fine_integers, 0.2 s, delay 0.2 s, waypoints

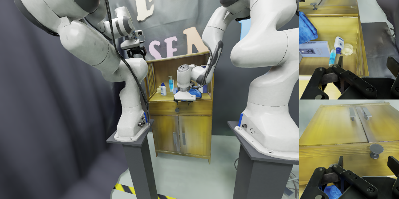R 356 29 -9, 43 6 -90, 1 100 8, 88. L 347 350 389, 48 -1 -88, 2 100 0, 88. Camera -524 -5 348, 89 33 -30, 30 -94 -14
35625,2915,-874,428,26931,969,8760,34659,34967,38916,221,26393,-36,8760

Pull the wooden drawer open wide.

39187,8236,-5874,597,26764,1785,8760,34660,34967,38916,221,26393,-36,8760
